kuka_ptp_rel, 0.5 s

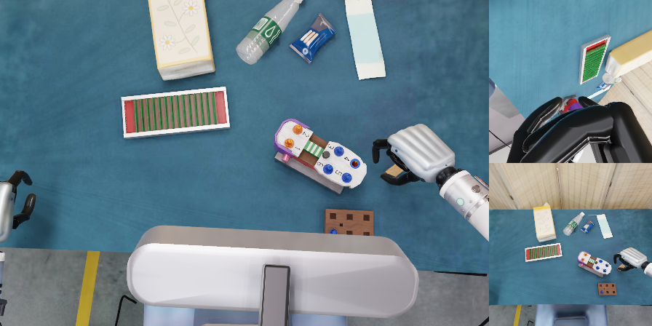R joints 46 -47 -4 -95 -98 47 34, 383 -255 196, -30 63 -71, 90 44 1, 23, tips -22 103 112, -42 122 137, -43 79 92, -54 79 74, -68 84 61. L joints -11 -69 8 -91 79 95 7, 320 420 187, 42 -61 -67, 88 9 47, 17, tips 28 97 114, 53 115 133, 49 78 87, 63 78 74, 72 83 55. Camera 209 1 1117, 19 1 -98, 3 -100 0

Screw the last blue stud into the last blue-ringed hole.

R: PTP_REL {A1 -5.94, A2 -6.17, A3 0.89, A4 -7.56, A5 8.65, A6 0.41, A7 -23.36}
R: GRIP(29.5)
L: GRIP(18.0)
